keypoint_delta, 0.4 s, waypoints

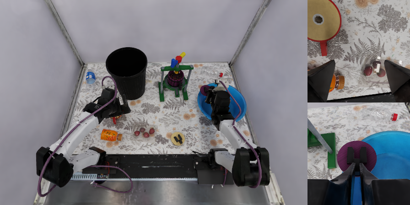R 313 781 535, 5 27 96, 100 6 -7, 10. L -186 813 429, 16 80 58, 95 -27 12, 88. Camera 961, -1 86 51, 100 1 0

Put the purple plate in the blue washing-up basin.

R581566520537521492517517489 L500500500
